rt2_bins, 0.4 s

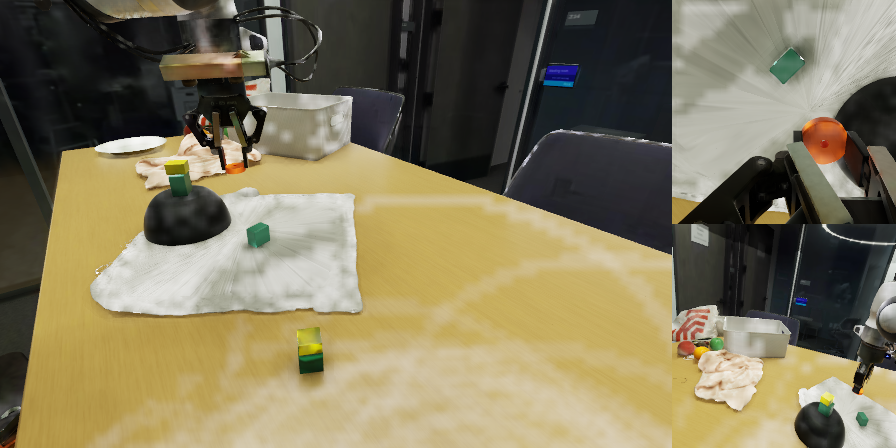R 541 171 149, 2 -1 -100, -71 70 -2, 35. Camera 161 -338 334, 71 53 -46, 59 -80 -1

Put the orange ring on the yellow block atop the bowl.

0 118 162 134 128 127 129 254
